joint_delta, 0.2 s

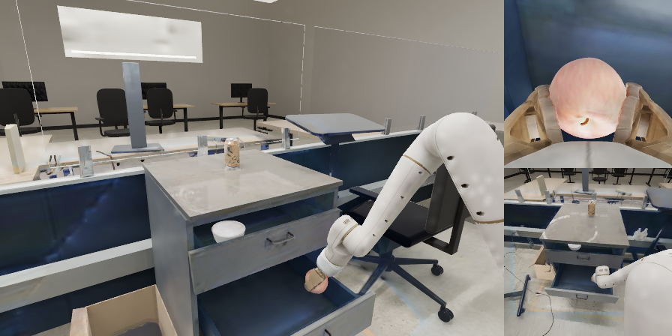R joints 10 33 26 116 -73 26 -89, 580 -89 -334, 42 2 -91, -5 100 0, 77. Camera 51 634 350, 75 -60 -28, -62 -78 1

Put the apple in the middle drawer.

R492526505489474504517481
